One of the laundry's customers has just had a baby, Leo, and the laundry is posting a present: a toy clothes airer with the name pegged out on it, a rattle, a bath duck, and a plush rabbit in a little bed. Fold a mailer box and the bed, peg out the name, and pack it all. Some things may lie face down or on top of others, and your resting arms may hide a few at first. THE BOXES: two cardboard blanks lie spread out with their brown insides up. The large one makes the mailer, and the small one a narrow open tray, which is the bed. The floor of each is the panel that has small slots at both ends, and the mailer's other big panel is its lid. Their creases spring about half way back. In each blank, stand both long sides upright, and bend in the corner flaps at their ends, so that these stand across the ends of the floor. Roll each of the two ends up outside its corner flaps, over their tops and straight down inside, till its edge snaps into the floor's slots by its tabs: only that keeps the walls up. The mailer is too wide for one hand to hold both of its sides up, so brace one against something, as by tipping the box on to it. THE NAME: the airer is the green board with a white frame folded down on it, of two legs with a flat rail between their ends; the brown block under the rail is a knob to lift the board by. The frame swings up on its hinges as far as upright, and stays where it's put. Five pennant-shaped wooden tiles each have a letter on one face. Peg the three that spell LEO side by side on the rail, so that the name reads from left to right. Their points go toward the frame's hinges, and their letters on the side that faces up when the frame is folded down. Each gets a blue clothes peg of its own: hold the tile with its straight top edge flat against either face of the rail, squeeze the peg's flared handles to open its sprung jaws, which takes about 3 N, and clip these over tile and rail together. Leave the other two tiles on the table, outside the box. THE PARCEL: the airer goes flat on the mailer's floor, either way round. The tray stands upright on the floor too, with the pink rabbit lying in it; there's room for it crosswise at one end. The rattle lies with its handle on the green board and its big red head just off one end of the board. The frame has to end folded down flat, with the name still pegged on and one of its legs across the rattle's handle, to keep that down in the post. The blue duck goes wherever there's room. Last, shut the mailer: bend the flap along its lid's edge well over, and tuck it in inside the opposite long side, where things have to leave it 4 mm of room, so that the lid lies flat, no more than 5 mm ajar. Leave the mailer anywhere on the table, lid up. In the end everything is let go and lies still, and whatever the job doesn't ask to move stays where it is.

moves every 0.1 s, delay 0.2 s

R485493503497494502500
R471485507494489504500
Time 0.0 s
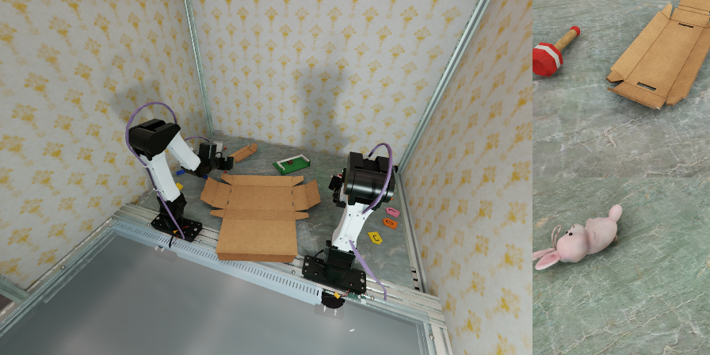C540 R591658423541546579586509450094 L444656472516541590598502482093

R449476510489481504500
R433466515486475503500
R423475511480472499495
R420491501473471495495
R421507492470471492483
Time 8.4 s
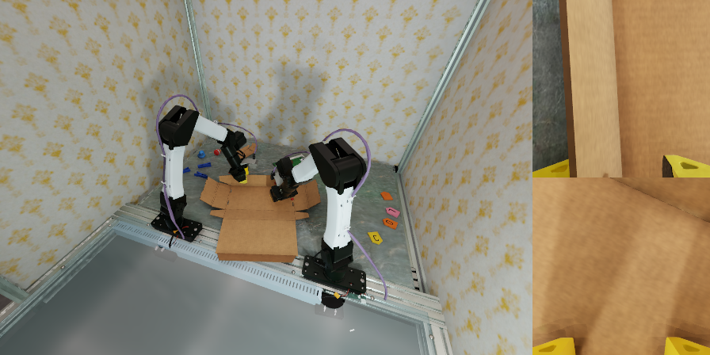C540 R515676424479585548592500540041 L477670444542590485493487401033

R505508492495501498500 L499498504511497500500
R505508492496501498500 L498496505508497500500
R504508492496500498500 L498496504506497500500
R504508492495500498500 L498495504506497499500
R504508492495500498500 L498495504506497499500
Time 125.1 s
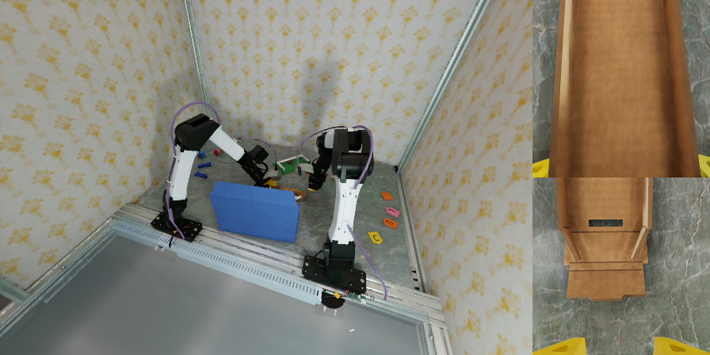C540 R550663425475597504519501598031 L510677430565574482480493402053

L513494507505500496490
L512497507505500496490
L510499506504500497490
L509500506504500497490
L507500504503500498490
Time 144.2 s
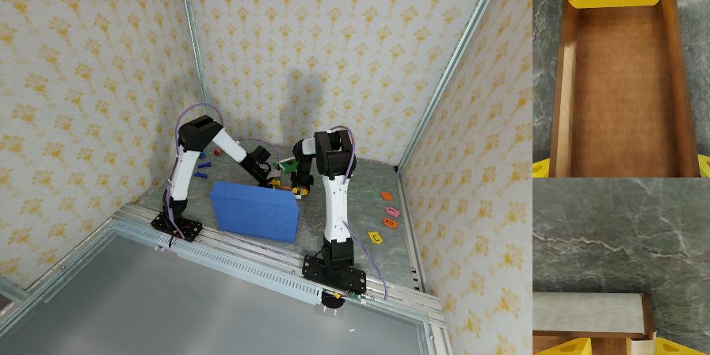C540 R539675429497600500598503480026 L515677433569571485480499402053

R505490495498500497500
R505478495498500497500
R505468495498500497500
R505461495498500497500
R504469494502493500500
R505482491504486502500
R505494487505479503508 L500498500
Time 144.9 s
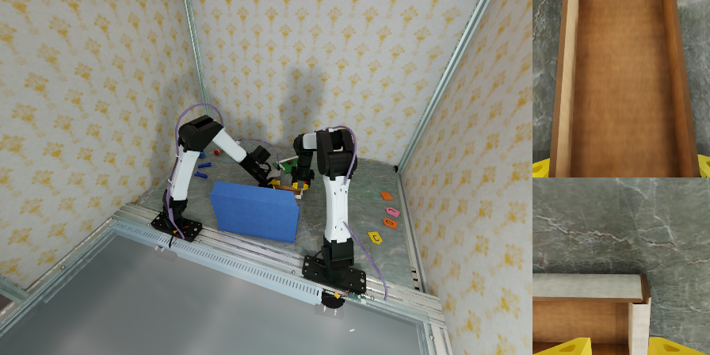C540 R539667430497600502598503481026 L515677433569571485480499402053

R503504488506475505508 L500497500
R502506495508474506509 L500497500500500500538
R500505501511473508505 L500497500500500500538
R498502503513472508507 L500497500500500500523
R497501503514471509505 L500497500
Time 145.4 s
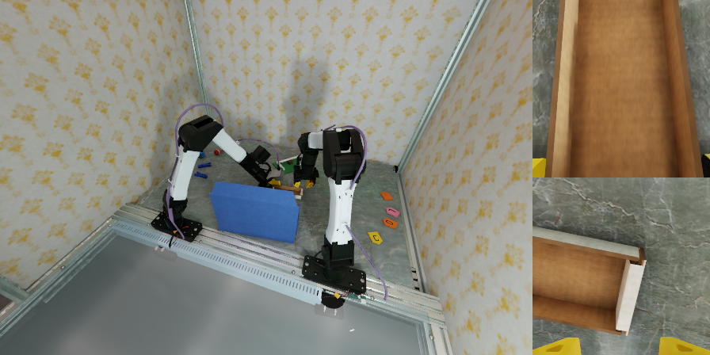C540 R540663427493600507600507500036 L515677432569571485480499402066

R496501503514471509507 L500490500
R496501503514471509505 L500484500
R495502502514471509507 L501478500
R495501502514470510500 L502472500
R495501502515470510506 L505467502501500497500
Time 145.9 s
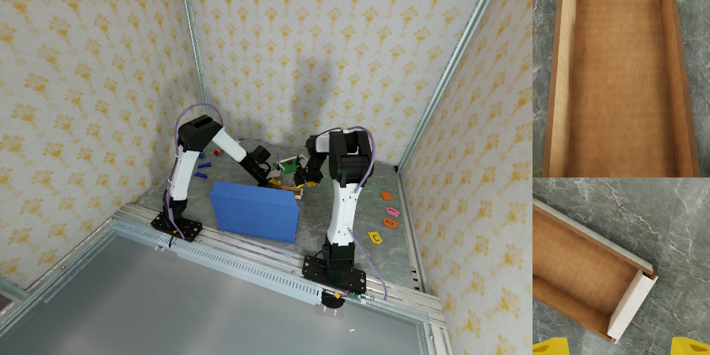C540 R541663427479596517593515533048 L514677432567573485480498402089

R494500501515470510500 L508462504502500495500
R493500499515470510507 L502464506504501501500
R492499499515470510505 L494469507506501508500
R493499499515470510507 L486475508507501515500
R493500498515471511505 L480479507507502519500
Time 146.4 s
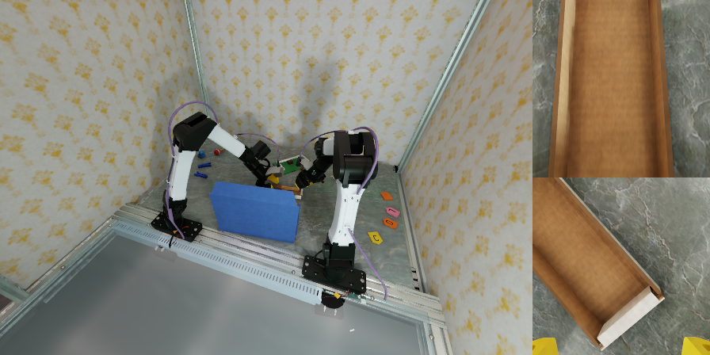C540 R542663428464591521579517559057 L512672432564575484481496402089

R493503496513472511507 L478483504506502519500
R492505496511474510500 L478485502506502518500
R492508495509477509500 L481487500505503516500
R492510495506480508500 L485487499504503512500
R493509496504483508500 L490487501504503509500
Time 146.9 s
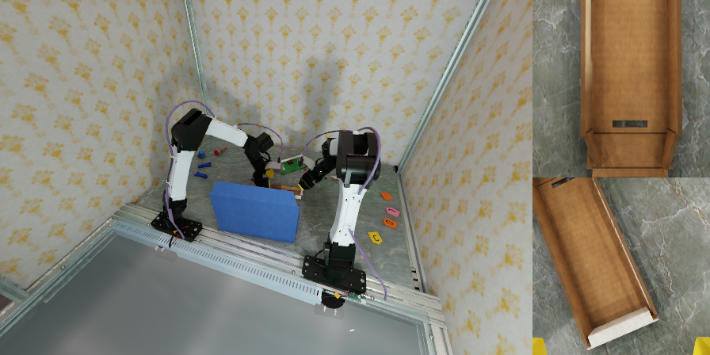C540 R542659429449582524554509584068 L505667435542590490483497401089

R494508496503485507500 L491490501504503508500
R494507495502487508500 L494490501504503507500
R494508493501487508500 L495490501503503507500
R494509493500490507500 L498492501503502505500
R495509492501485508508 L500494500502502502500
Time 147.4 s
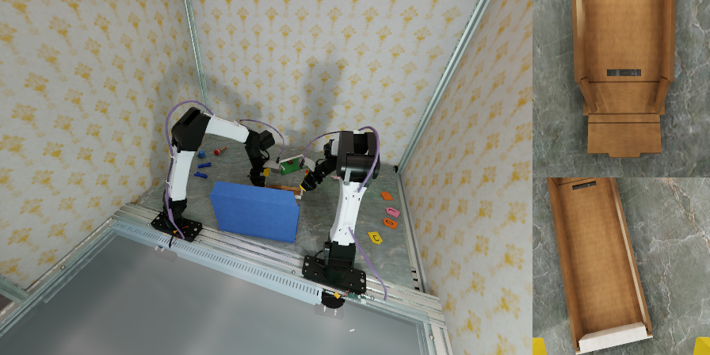C540 R541659429442578523539502592068 L499665436528596493483498402089

R495508492503480510508 L502498499
R495509492502483509505 L504498499
R494509490499489508500 L505498499
R492508488497493507500 L506497499
R493508490496495507500 L506497499
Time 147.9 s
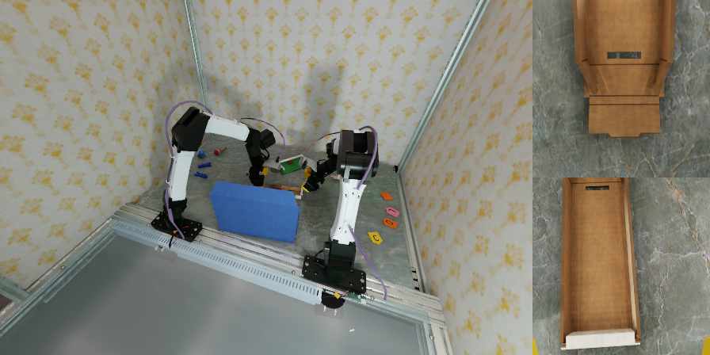C540 R542659430436574519524496597076 L497663436524597495483499402089

R493508491495497506500 L505497500
R494508491495498506500 L504498501
R495508493495498505500 L504498501
R497505495497499503500 L503499501
R499503497 L503499501
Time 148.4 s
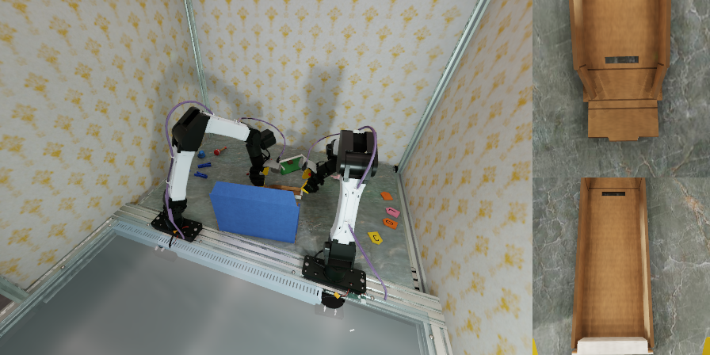C540 R541660429433573516520497598076 L498663436524597495481500402089

hold
hold
hold
hold
hold
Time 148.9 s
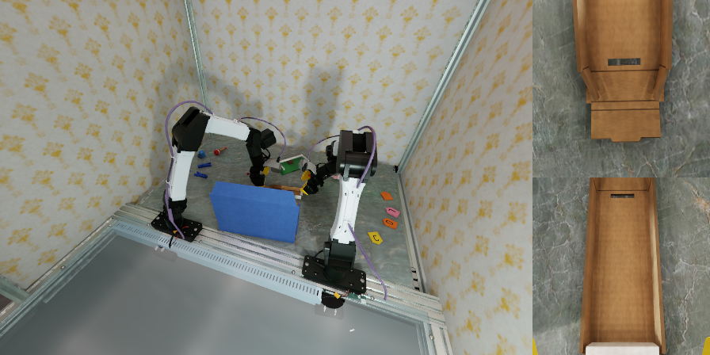C540 R540661428431571513519500598076 L498663436524597495481500402089

R493510501 L501501499499500500492
R486519503 L500501499499500500492
R486520503 L500501499499500500484
R485524505 L499502499499500501484
R486523506 L499502500500500501484
R487523507 L499502500500500501484
R490522506 L499502500500500501484
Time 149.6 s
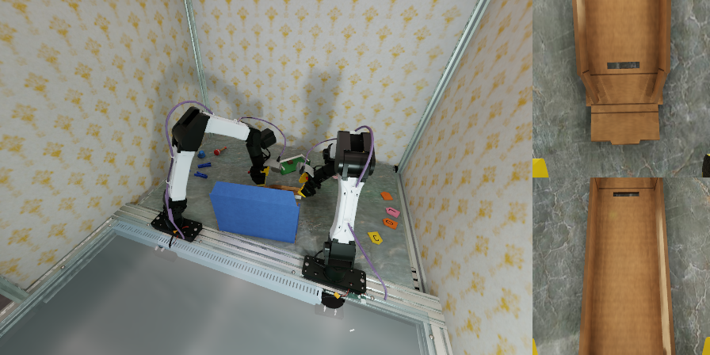C540 R537666428431571513519501598076 L499662436525597495481500402066

R493520505 L499502500500500501484
R496518504 L499502500500500501484
R496517503 L499501500500500500490
R496516503
R496517502
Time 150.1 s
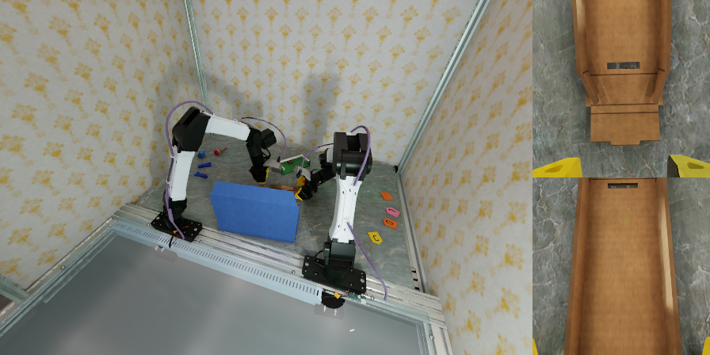C540 R535671429431571513519501598076 L499663436525597495481499402036

R496516502
R496513501
R496510501
R496508501
R496508500
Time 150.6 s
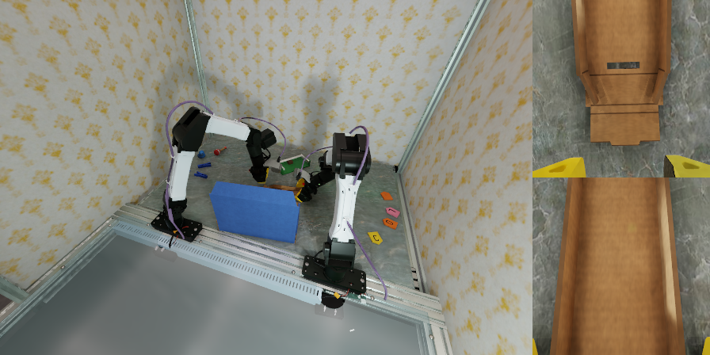C540 R535674429431571513520501598076 L499663436525597495481499402035

R496508500
R497507500
R499505501
R500502501
hold
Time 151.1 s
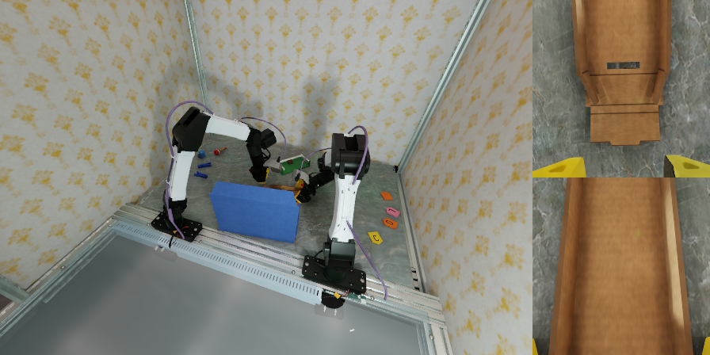C540 R534676429430571514520501598076 L499663436525597495481499402035

hold
hold
hold
R501500500500500499492
R501500500500500500492
R501500500500500500484
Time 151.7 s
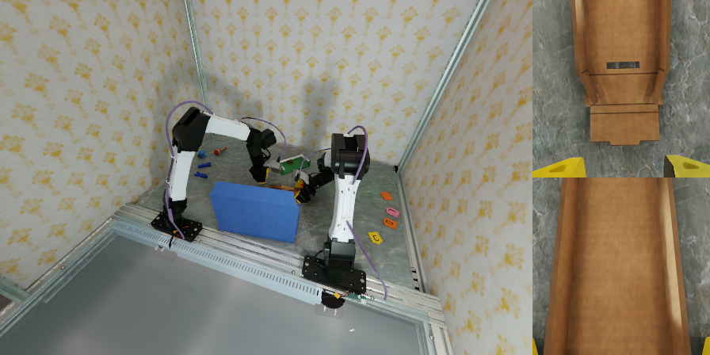C540 R534676429431571514520500598075 L499663436525597494481499402035

R501500500500500500484
R501500500500500500484
R501500500500500500487
R501500500500500500491
R501500500500500500492
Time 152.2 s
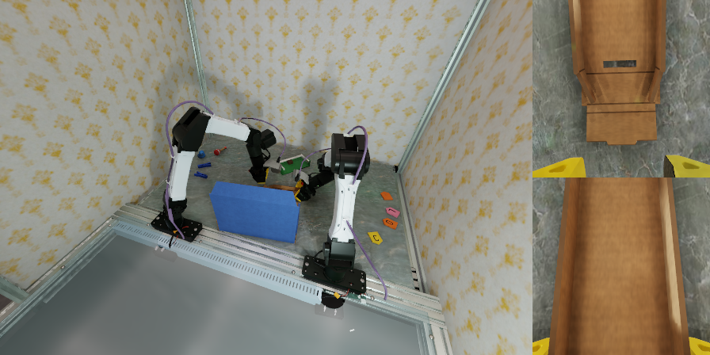C540 R534676429431571514520500598053 L498663436525597494481499402035

R501500500500500500492
hold
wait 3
L505505500500500500516
L510511499500500500516
L515517499500500500526
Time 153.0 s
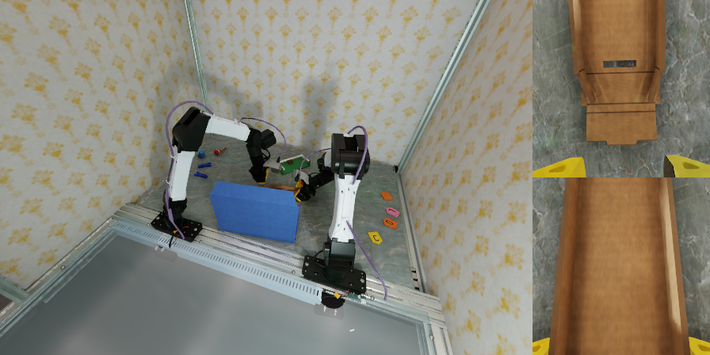C540 R534676429431571514520500598053 L498663436525597494481499402038

L518521498500500500518
L515521499499500501509
L511516501
L508509503
L508511504
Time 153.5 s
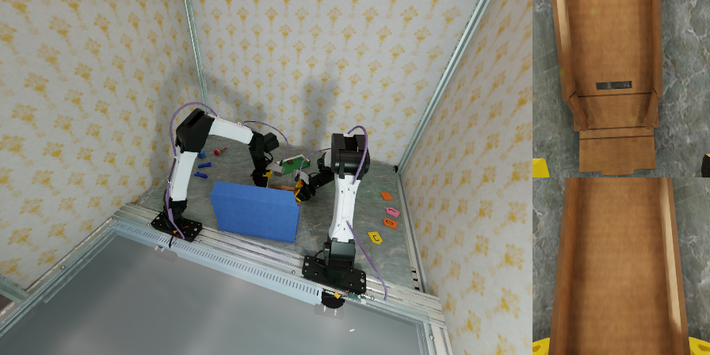C540 R534676429431571514520500598053 L501667434524597494478499402068

L508515503
L508519503
L506518502
L505519500499498502500
L503520499499498502500
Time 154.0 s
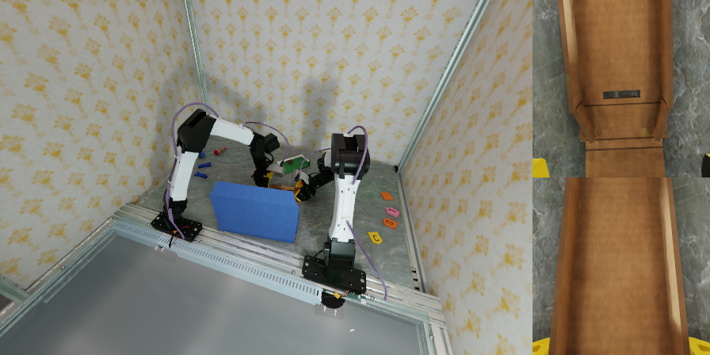C540 R534676429431571514520500598053 L503668435526596494478500402068

L503522499499498502500
L502524498499498502500
L502522499499498502500
L502518499499498502500
L502515499499498502500
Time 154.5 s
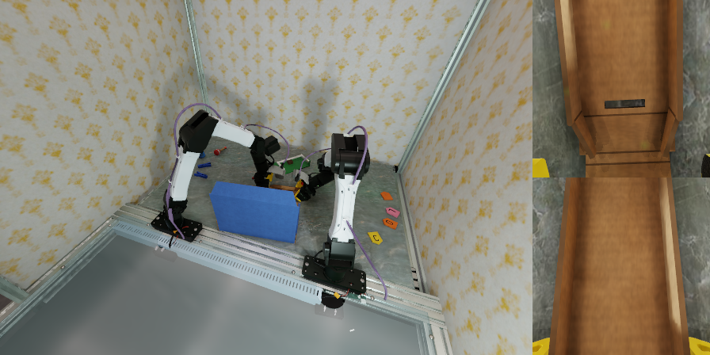C540 R534676429431571514520500598053 L503671435526596495478501402068

L502514499499498502500
L501514499499498503500
L501514499499498503500
L500512499499498503500
L501506501
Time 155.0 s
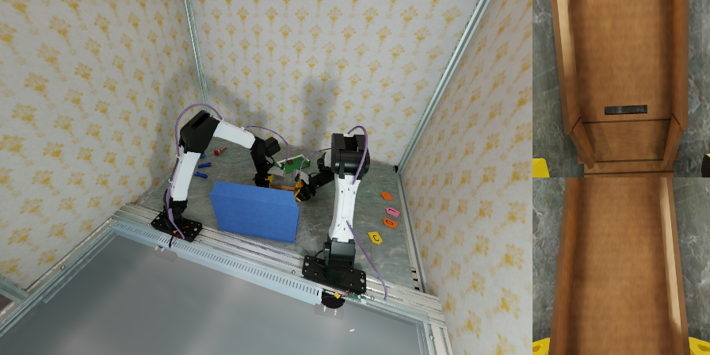C540 R534676429431571514520500598053 L504673435526596494479500402068

L501501502
L501499503
L501498503
L501498502
L501498502
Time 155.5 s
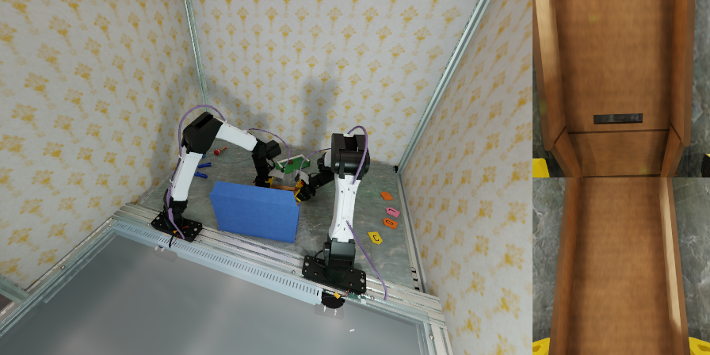C540 R534676429431571514520500598053 L504676435524597494480498402068

L501498501
L501498501
L501498501
L501498501
L501498501
L501498501500500499460
L501499500500500499460
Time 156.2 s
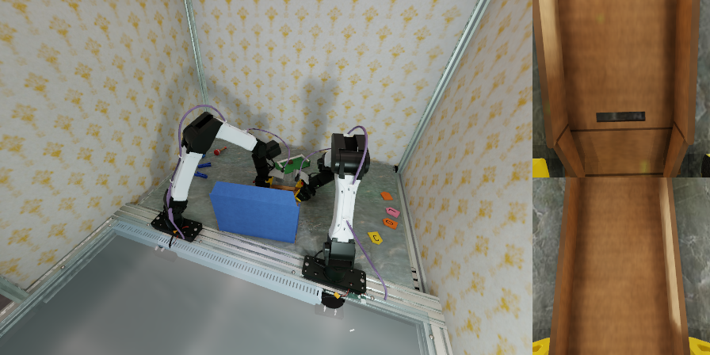C540 R534676429431571514520500598053 L503676435524597494480499402068

L501499500500500499460
L501499500500500499478
L501499500500500499490
hold
hold
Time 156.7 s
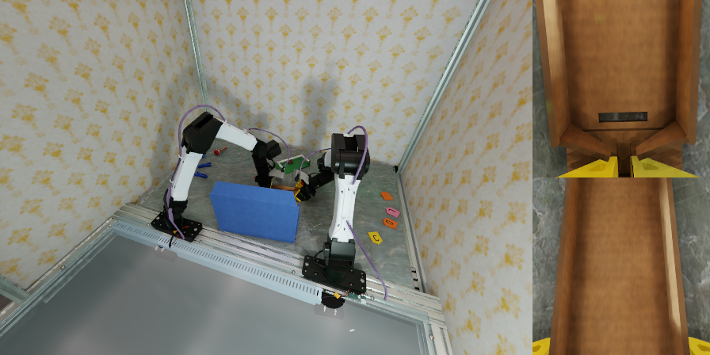C540 R534676429431571514520500598053 L504675435524597495480499402005

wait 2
L504499499
L508499498
L508499498
L507499499
L505501499
L503501500
L501488500
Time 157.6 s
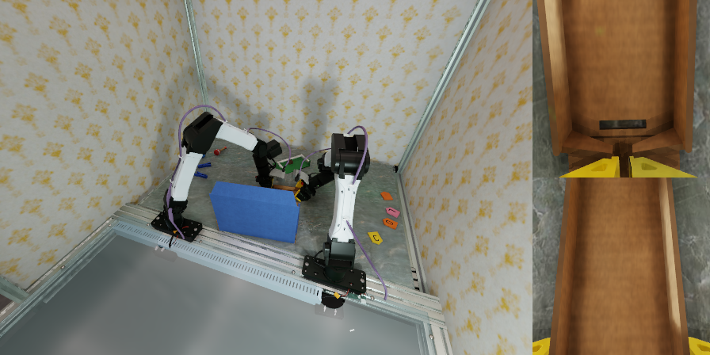C540 R534676429431571514520500598053 L505675435524597495480500402004

L498474501
L491471501496493500500
L482471500492487500500
L478478497485476498500
L478482499480466496500
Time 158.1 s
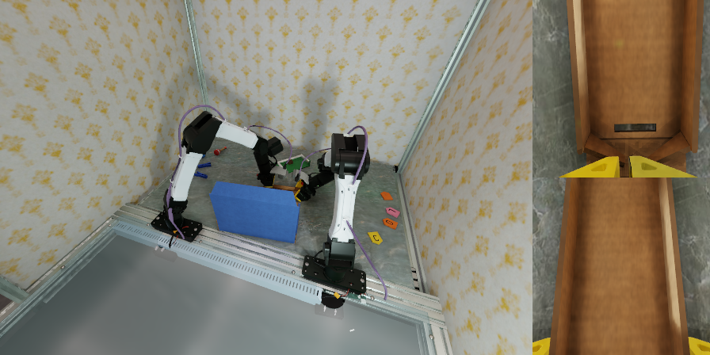C540 R534676429431571514520500598053 L506672436526597495482500402004

L478489498477460496500
L479495494474458496500
L482497493474457495495
L486494495475456493495
L489491498476456491500
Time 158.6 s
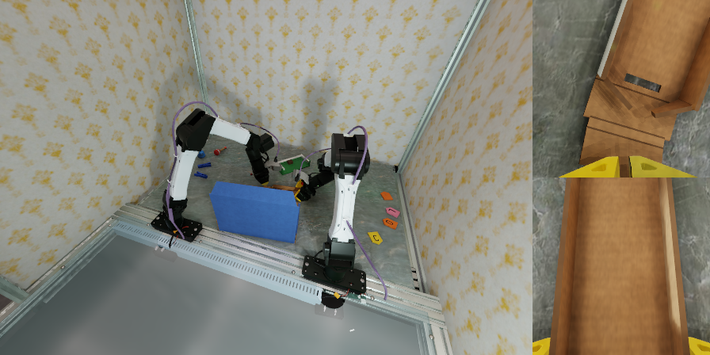C540 R534676429431571514520500598053 L499670437531594486523478405002

L492490500477456491500
L493490501477456491500
L493490502477456491500
L493491502478455491500
L493490504478455490500
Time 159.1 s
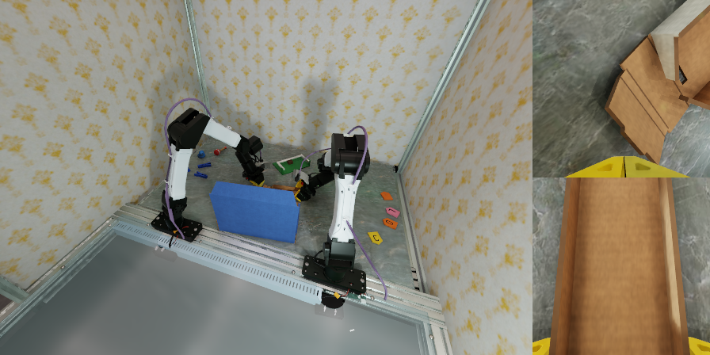C540 R534676429431571514520500598053 L494672436545587481565454440000

L497489504485468492500
L501487505491480493500
L504493504496490492500
L503502501497495491500
L501509498498497491500
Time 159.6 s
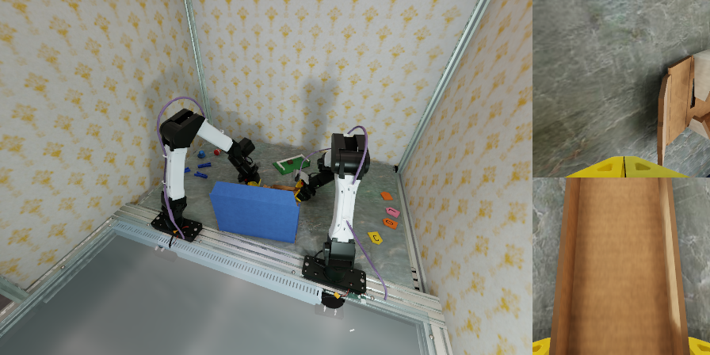C540 R534676429431571514520500598053 L492673437556582486579442481000

L501514499498498491500
L500512499498499493500
L498509499498499495500
L497505499498499497500
L496503498498500498500
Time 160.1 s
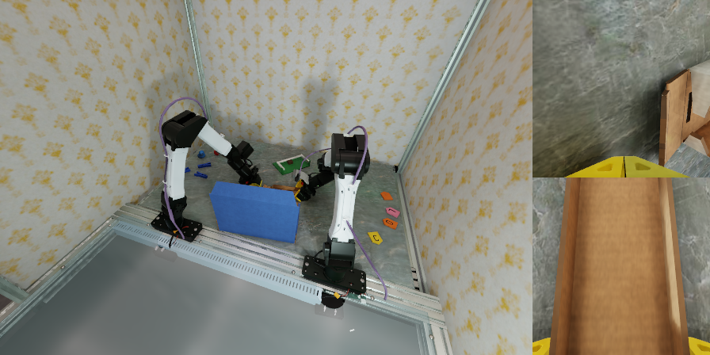C540 R534676429431571514520500598053 L494675437563576487575436484000

L495504497
L494504497
L494505497
L496504497
L498502498
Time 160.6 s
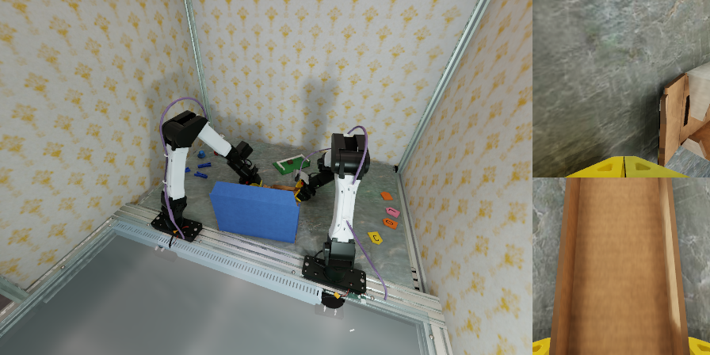C540 R534676429431571514520500598053 L493676437565575487573434485000

hold
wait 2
L504501500
L508501500500499500500
L510501500
L512499500
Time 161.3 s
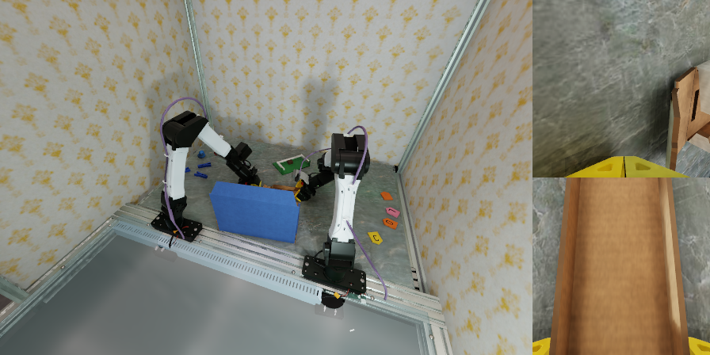C540 R534676429431571514520500598053 L493676437565575486573434486000

L513497500
L514496500
L515493501
L515489502
L516486503
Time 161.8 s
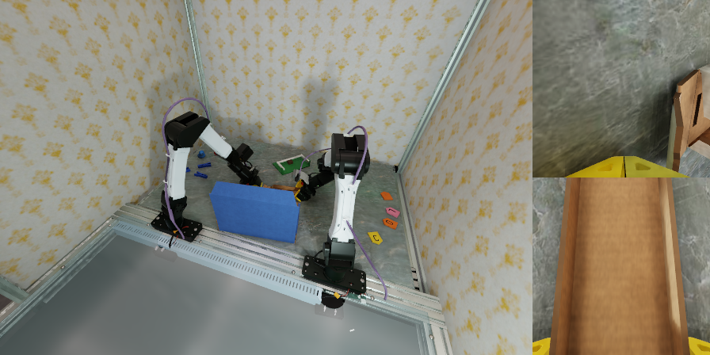C540 R534676429431571514520500598053 L494677436565574485573433487000

L516484504
L514485504
L511486503
L514486502502499501527
L518486501502499501527
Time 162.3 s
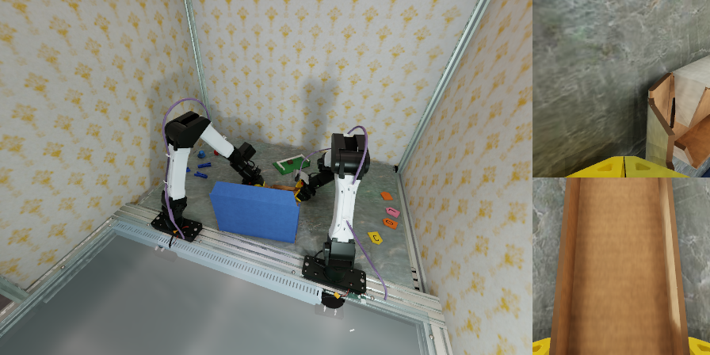C540 R534676429431571514520500598053 L497676436566574485572432487000

L523486501502499501517
L524489501502498502500
L521494501502498502500
L519498501502498503500
L517501502502498502500
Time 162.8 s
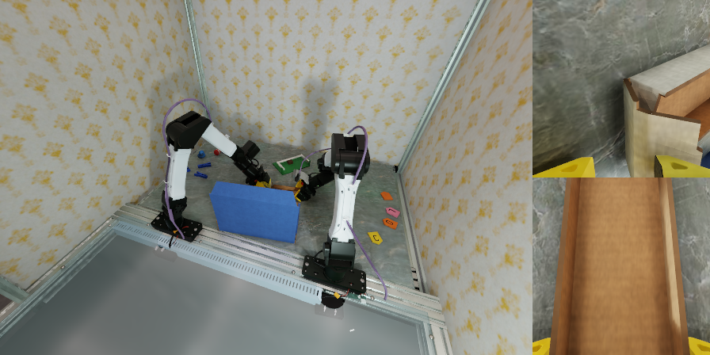C540 R534676429431571514520500598053 L502673435566573484572432486026

L517501502502498502500
L515500503504497508495
L514499503505498515495
L511498504506498519500
L504500503505497520500
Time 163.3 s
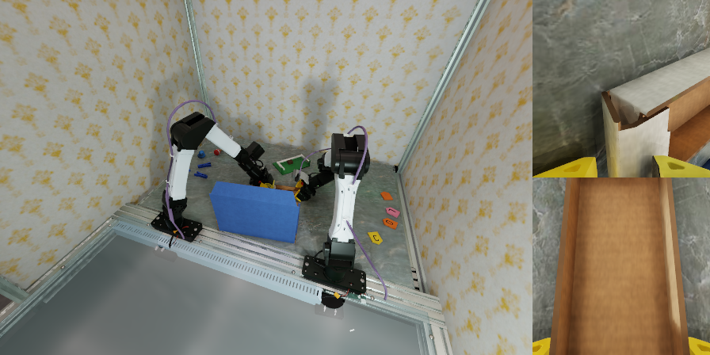C540 R534676429431571514520500598053 L507674434564575484574434485023

L502500503506497519500
L501500503506498519500
L500500503506498520500
L500500503506498520500
L499500503507498519500
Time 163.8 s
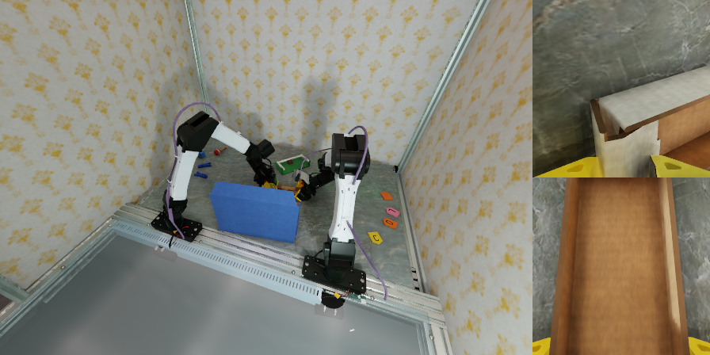C540 R534676429431571514521500598053 L509674434547587487585451483022

L499500502507498519500
L498500502507498518495
L498500502506498519495
L498502502507498522500
L498504502508498525500
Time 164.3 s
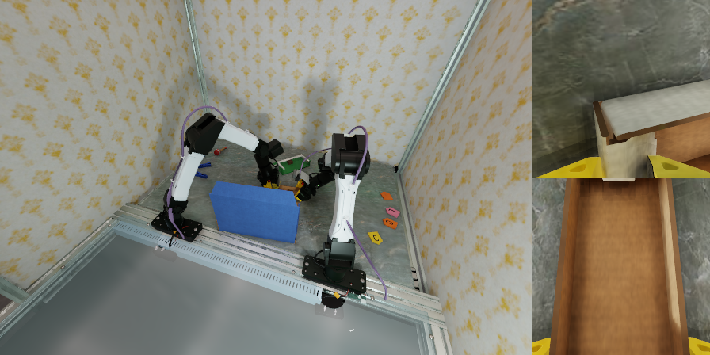C540 R534676429431571514521500598053 L509675434529595490593469481019

L497504502509498523500
L496504502508498521500
L496502501507499514495
L495501501505499510500
L496500500505499506495
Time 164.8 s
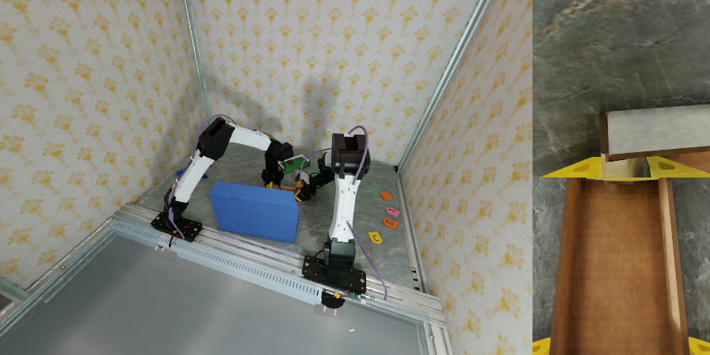C540 R534676429431571514521500598053 L509677434506600494598493480017

L499500501505499505500
L499500501504499504500
L500500501504499504500
L500500500504499504500
L500500501504499504500
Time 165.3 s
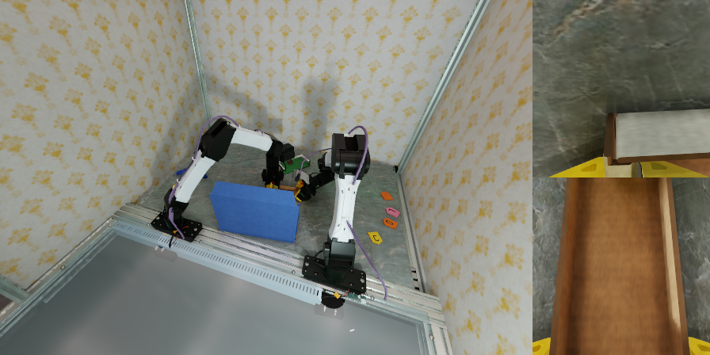C540 R534676429431571514521500598053 L509677435503600495598496480012

L500500501503499503500
hold
hold
hold
hold
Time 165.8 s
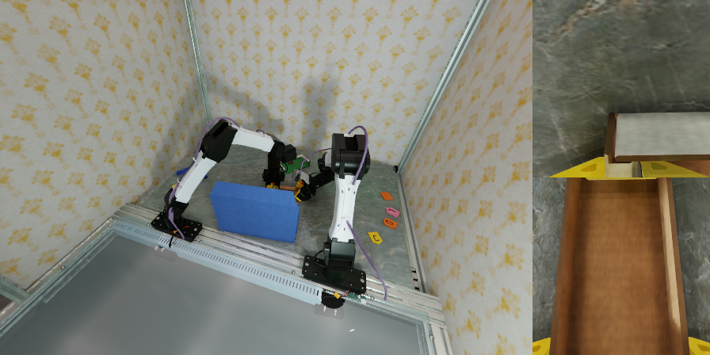C540 R534676429431571514521500598053 L509677435500600499598500481012

L500499500500500499489
L500499500500500499489
L502499500499500499493
L502500500499500499493
L502499500499500499493
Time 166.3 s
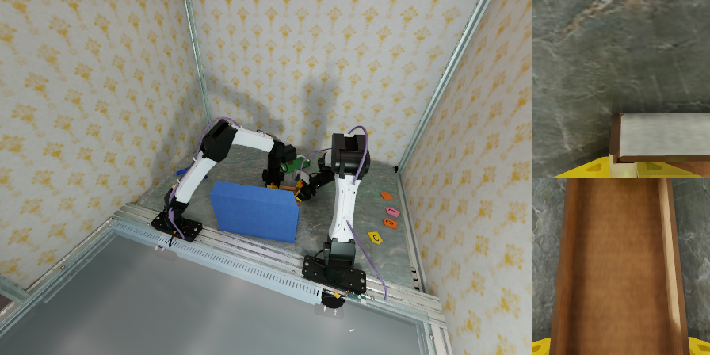C540 R534676429431571514521500598053 L508677435499600499598501481008

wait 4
R499500499500500500525 L501499500500500499517
R499500499500500500525 L501499500500500499517
R501500500500500500515 L500500500500500499513
R505500501 L498500499
R507500501 L497500499
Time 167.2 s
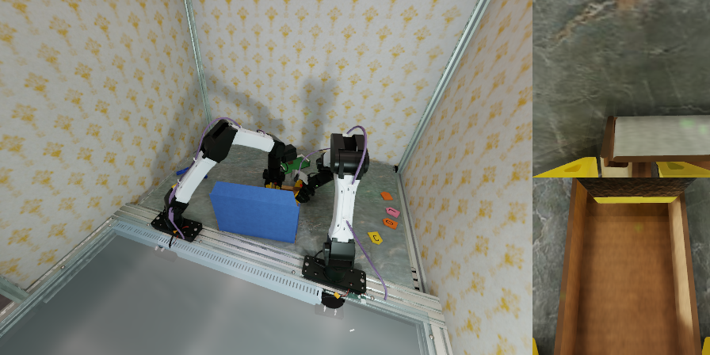C540 R533676429430571513519501598076 L509677435500600500598500481024

R505499501 L496500498
R504499501 L496491499
R504500501 L497482498
R503485501 L497474498
R501470500 L497466498
R505460503498505499500 L489460501500502500500
